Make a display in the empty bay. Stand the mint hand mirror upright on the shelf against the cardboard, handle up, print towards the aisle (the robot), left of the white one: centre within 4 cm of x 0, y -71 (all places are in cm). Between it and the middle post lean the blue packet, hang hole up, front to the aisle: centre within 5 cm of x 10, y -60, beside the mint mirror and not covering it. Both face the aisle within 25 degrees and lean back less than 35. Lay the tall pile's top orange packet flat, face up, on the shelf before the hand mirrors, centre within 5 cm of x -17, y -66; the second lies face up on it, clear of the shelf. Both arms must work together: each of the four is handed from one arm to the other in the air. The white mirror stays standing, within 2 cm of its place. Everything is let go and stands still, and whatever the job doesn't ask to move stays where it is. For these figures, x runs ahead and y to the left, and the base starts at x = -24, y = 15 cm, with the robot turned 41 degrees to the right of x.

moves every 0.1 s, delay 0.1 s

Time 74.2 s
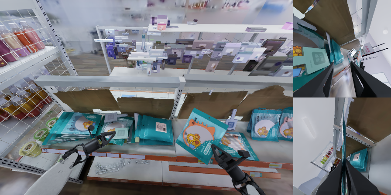C544 R587637300455476586525589538009e584636150 L447645322570514570540411478043e387622179 E500544

R554514495486528510492e444498492 L453507527489475499500
R553513495487528510492e452498496 L454506527490475498500
R549511495489526509492 L453505528491475498500
R546511496489524508492 L451503529491474498500
R547509497489524508492 L451503529490474498500
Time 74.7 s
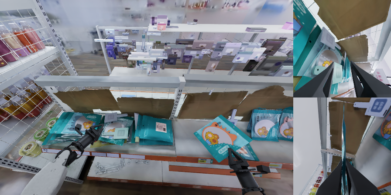C544 R613647298501496600520598503009e564636148 L423650335534529589541410514043e395629179 E500544

R546506498490523508492e492502507 L453502529491475498500
R543506499491522508492e503502506 L454501530491476498500
R538507499491518505492 L457500528492477498500
R536506500492517504492 L460499526493479499500
R528509506494514504492e513507512 L467499522494483499500
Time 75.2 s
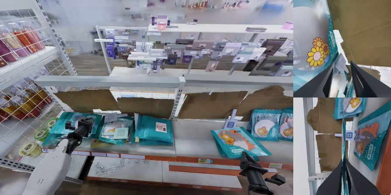C544 R635653296537517591505598480009e560639152 L400653348497544590527414543043e401637190 E500544

R523514510496511504492e522506510 L471500519495485499500
R514523513496506502492 L479500515496489499500
R513527514497504499492 L484500512497491500500
R504524517e518505511 L488500508497494500500
R500522517e522502508 L491500506498495500500
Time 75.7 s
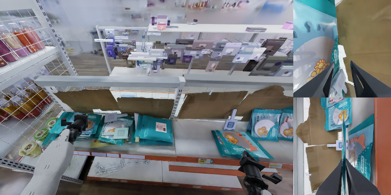C544 R642665301548522585497597476009e565643158 L390653354481550585517417553043e403640200 E500544

R502514512 L495499503
R508508505 L498499501e494494501
R502501505 Le493494499
R500498503e507498500
R501496502e508497498 L498498500
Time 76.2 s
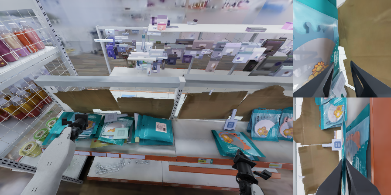C544 R642670304548523585497597476009e569644160 L390654355479551584516417554043e403640202 E500544

R501496501 L499499500
R501497500 L499499499
R501497500
R501497500 L499498500
R501497500 L500498500
R500497500 L500498500
R500497500
R501498500 L500497500
R500497500 L500498500
R500497500 L500498500
R500498500 L500498500
L500498500
R500498500 L500498500
R500498500 L500498500
R500498500 L500498500
R500498500 L500498500
R500498500 L500498500
L500498500
L500498500
R500498500 L500498500
L500498500
R500498500 L500498500
R500499501498500501537 L499503499
R500499501496500501537 L497509499
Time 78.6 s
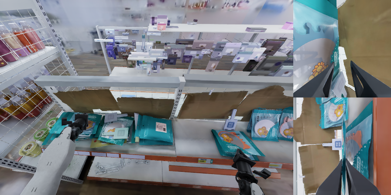C544 R642670305547523585497597475015e572644160 L389654355479551584515417554043e403640202 E500544

R500500502491500501530 L495520497
R500501503486500500509e520497501 L494527495
R499501505484499500500e524498503 L497521488
R499499506483499501500 L500515480
R499499503486499501500 L501514472496500500500
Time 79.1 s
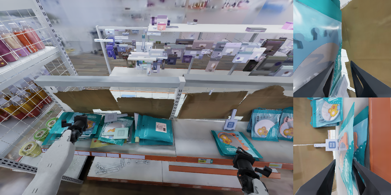C544 R643672305547543577496588453044e578644160 L387658354479546586516415550043e403640198 E500544

R497498502489499500500 L503513469496500500500
R494498491494499500500 L504512467495499499500
R492500481497500501500 L505512467495499499500
R490498475 L507499476495499499500
R490501472500500501500 L509486486496499499500
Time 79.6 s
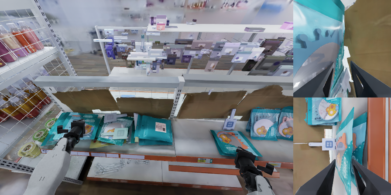C544 R641670301546549574498584445044e581641157 L388657343479548585516416551043e403638187 E500544

R488491471505498502500 L502476478500500500500
R485485467507496504500 L496469468506501501500
R486485468506496504500e472478469 L488477457507501501500
R491495479502498502500e478487484 L495495465503501500500
R492495484503499503500 L496501464503501500500
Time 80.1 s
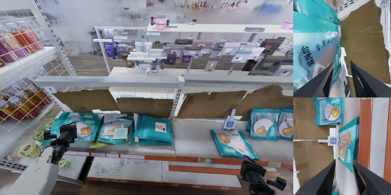C544 R636663289542542581499589455044e574634145 L384647329478542588517413546043e404634174 E500544

R492496492502498503500 L497499473503501500500
R495497491501499502500 L488493464506501500500
R497499491500500501500 L486495453507501500500
R497499494 L487507453510502501500
R497501496 L487527455510502501500e540494461
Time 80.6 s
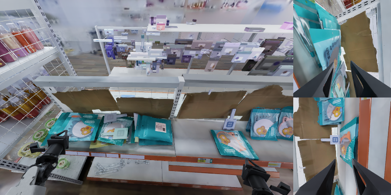C544 R634661286539539584499591459044e570631142 L379642313480528594520407532043e411630158 E500544

R498502498e493499501 L492534473507502500500e535504482
R498502498e493500502 L491528487505500499500
R499502498 L495511502504501500500
L499499510e508510511
L500496508e508508509
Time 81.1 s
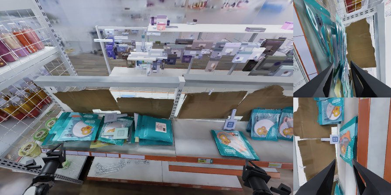C544 R634661286539539583498591458044e569631141 L376656306483522596521405525043e421631152 E500544

L500495505
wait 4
R500498500
R500498500
R500498500
hold
R500498500
R500498500
R500498500
R500498500
R500498500
R500498500
R500498500
R500498500
R500498500
R500498500
R500497500
R500498500
hold
R500498500
R500497500 L500498500
R500498500 L500500502500501500494
L499501505499502500494
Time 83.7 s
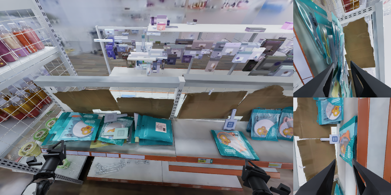C544 R634661286539540583498591458044e568631141 L376655308483520596521405524042e422633155 E500544

L498500513
R500498500 L496500519e497509519
R500498500 L497497523e498511522
R500498500 L499496522
R500498500 L499498515
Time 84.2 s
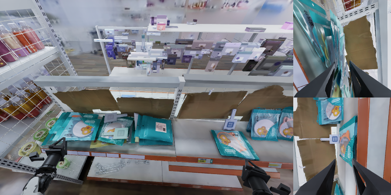C544 R634661286539540583498591458044e568631141 L375655315484520597521405524038e421636160 E500544

R500498500 L498498510
R500498500 L498497505
R500498500 L499497502
R500498500 L500497501
R500498500 L500497501
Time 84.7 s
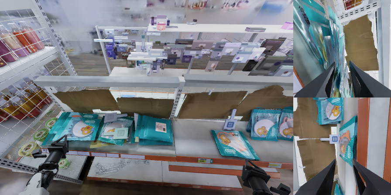C544 R634661286539540583497591458044e568631141 L374656317484521597521405524038e420637162 E500544

R500498500 L500497501
R500498500 L500497501
R500497500 L500497501
R500497500 L500497501
L500497501
L500498501
L500498500
L500498500
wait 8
L500498500
L500498500
hold
hold
hold
R498497501501498499512 L500498500500501500462
R496495502502496498512 L500498500500501500462
R493492504502494496507 L499498500500500500476
R491490504502492495500 L500497500501500500491
R487486506504488492500 L500497500501500499492
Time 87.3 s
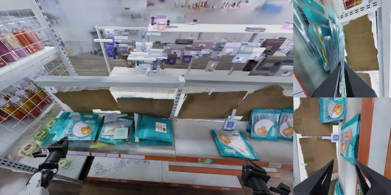C544 R632660286535536586503592461056e569630140 L374656317485521597521405524009e420637163 E500544

R484483508505485490500e508493494 L500497500500500500492
R481481508505482489500e508494496 L500491498
R479479509506481489500 L500486496
R479478510507481488500 L501473491
R478478510506480487500e515497501 L500458487
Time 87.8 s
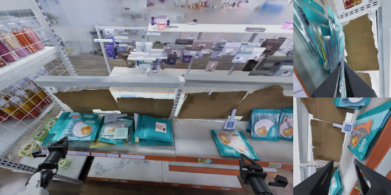C544 R622650291513520597531592477056e575628138 L375654316484523596521406526009e419636161 E500544

R478478510506480487500e510502505 L514448487505506503492
R480477511508481488500 L531449490507511506492
R478478511508481488500 L548462495508517510492e503489485
R479479511506480487500e523502510 L556472500509520513492e503493491
R479478510506480486500e520505513 L558478502510520513492
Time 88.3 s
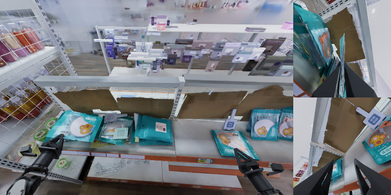C544 R610640295481510598556583503056e586627140 L389634312503512599539408510009e417630154 E500544

R480477511507481488500 L559478502510520512492
R477478511507481488500 L560478502510521513492
R478478511507480486500e535502518 L560478503510522514492e487496507
R479477511507480486500e531504522 L559477503511521514492e487498511
R479476512507480488500 L558474504511521513492
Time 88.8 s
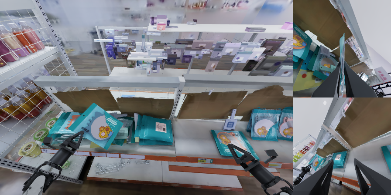C544 R600630300452505587567567533056e601628147 L419627313537501593557421478009e411628155 E500544

R479477511507480488500 L558474504511521512492
R478478511507479486500e544496529 L559474504511522514492
R478478512507480486500e540498533 L558473504512521514492e468495531
R479476512508481487500 L558473504512521514492e467495537
R478477511508480488500 L559473504512522513492
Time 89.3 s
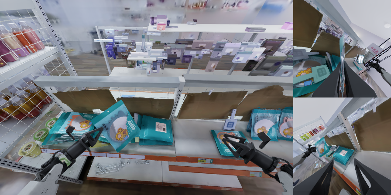C544 R589620304427508568563548562056e619628160 L448619314568499574559441445009e399626167 E500544

R479478510507479486500 L559473504512522514492
R480476512507480486500 L553473505511520513492
R486483508505487491500 L534478504508513508492
R485483508506486491500 L529480503507511507492
R491489504504491494500 L525485502506509506492
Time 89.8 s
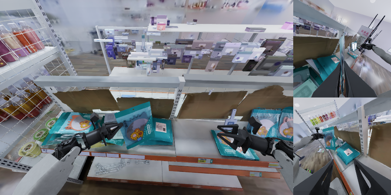C544 R581612308413517547550530581056e638622176 L470611316585504552549460423009e386624187 E500544

R487487506504487491500 L531485501506511506492
R492488505503491493500 L527482502507511506492
R487484507505487491500 L526481504507510506492e487491540
R491488505504491494500e516489525 L527482503507510507492
R489486506505489492500e519485532 L526483504507510507492
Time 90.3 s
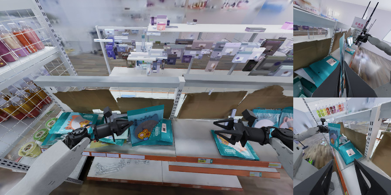C544 R575608309409524532537520590056e647617187 L484608315593511536537471412009e382623202 E500544

R494488504503493495500 L525483503506510506492
R496493503501496497500 L517484504505507503492
R493490504503492495500 L517485504505506504492
R493492503503493495500 L521487503505508505492
R498492503502496497500 L518487502504507504492
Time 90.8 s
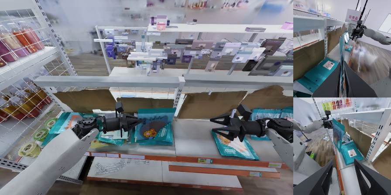C544 R571606310407530522527515595056e652613196 L495606315595519523527480406009e381622217 E500544

R497488505503495496500 L517484505505506503492
R494494502502494496500 L520484504506507504492
R491490504503492494500 L534482503507512507492
R493485506505491493500 L537479504508514508492
R491485506505489493500 L541477505509515508492e519492566
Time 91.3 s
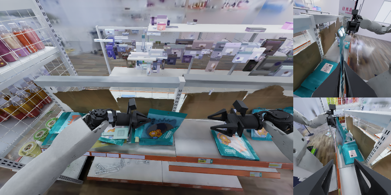C544 R568602312408536514518509598056e657607205 L506604315596527510514488402009e384622233 E500544

R494487506504492494500 L538478505509514508492e518489563
R496489506503495495500 L536479504508513508492e517487559
R497491503502496497500 L529482505507510506492e514486550
R498494502501496497500 L524483504506508505492e511486541
R499496502501498498500 L515486504504505503492e507490526
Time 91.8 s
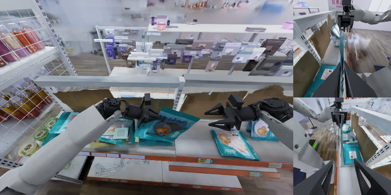C544 R565599313409541506509504600056e661601214 L517599315594535499500496400009e389620249 E500544

R501496502 L505488504503502500492
R501497500 L500492503
L500497500
L500497500
L500496500
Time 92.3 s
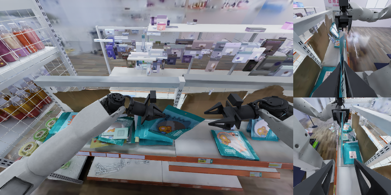C544 R565598314409542506508503600056e661600216 L519597316593535498498499400009e390619254 E500544

L500496500
L500497500
L500497500
L500497500
L500497500
L500498500
L500498500
L500498500
L500498500
L500498500
L500498500
L500498500
L500498500
L500498500
L500498500
L500498500
L500498500
L500498500
L500498500
R495502500 L500498500
R490505500 L500498500
R479511499498500501500 L500498500
R472512499 L500498500
R471510499 L500498500
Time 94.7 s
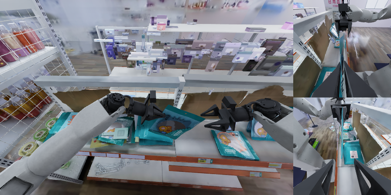C544 R559604313410543505508506600056e660601217 L519597316594535497498499400009e390619254 E500544

R473506501 L500498500
R481502502 L500498500
R487498502 L500498500
R494497501 L500498500
R498497501 L500498500
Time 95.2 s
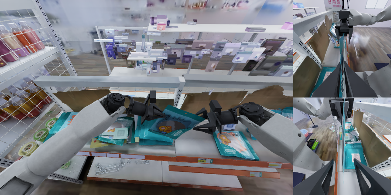C544 R551607313410542505508505600056e657607220 L519597316594535497498499400009e390619254 E500544

R499497501 L500498500
R499497501 L500498500
R499497501 L500498500
R499497500 L500498500
R499498500 L500498500
L500498500
R499498500 L500498500
R499498500 L500498500
R500498500 L500498500
R500498500 L500498500
R500498500 L500498500
R500498500 L500498500
R500498500 L500498500
R500498500 L500498500
R500498500
R500498500 L500498500
R500498500 L500498500
R500498500 L500498500
R500498500
R500498500 L500498500
R500498500 L500498500
R500498500 L500498500
R500498500 L500498500
R500498500499499500460 L500498500
R500498500499499500460 L500498500
